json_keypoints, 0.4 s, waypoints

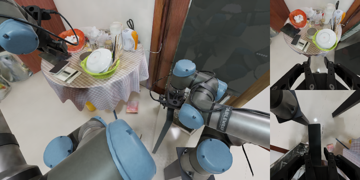R 260 -188 650, 0 0 -100, 27 96 0, 48. L 380 363 929, 47 -3 -88, -2 -100 2, 53. Camera -111 -2 1273, 63 2 -78, 2 -100 0
{"right": {"points": [260.2, -188.3, 770.4, 250.9, -220.9, 650.5, 269.0, -155.7, 650.4]}, "left": {"points": [323.1, 366.1, 1035.1, 379.4, 326.0, 930.4, 380.5, 399.4, 928.6]}}

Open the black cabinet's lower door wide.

{"right": {"points": [271.3, -166.5, 771.0, 259.5, -198.0, 650.9, 282.8, -134.6, 651.0]}, "left": {"points": [323.1, 366.1, 1035.1, 379.4, 325.9, 930.4, 380.5, 399.5, 928.6]}}
